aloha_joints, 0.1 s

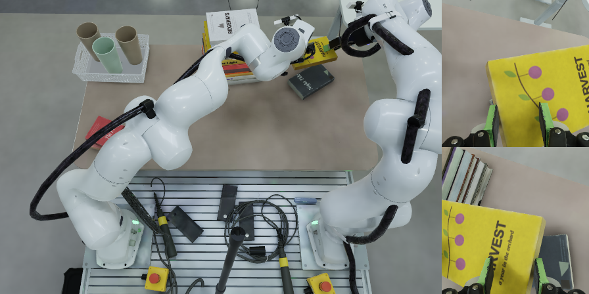R joints 1 7 -11 -111 44 118 -55, 625 -397 182, 24 57 -79, 45 -78 -43, 46. L joints -54 44 5 -61 13 138 -69, 584 -263 185, 51 -29 -81, 8 -92 38, 46. Camera -215 16 1171, 40 0 -92, 0 -100 0
[-0.949, 0.772, 0.089, -1.067, 0.227, 2.405, -1.201, 0.52, 0.012, 0.128, -0.200, -1.935, 0.762, 2.052, -0.955, 0.53]

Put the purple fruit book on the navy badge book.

[-0.902, 0.692, 0.046, -1.085, 0.180, 2.375, -1.117, 0.53, 0.042, 0.085, -0.182, -1.871, 0.726, 1.974, -0.826, 0.53]
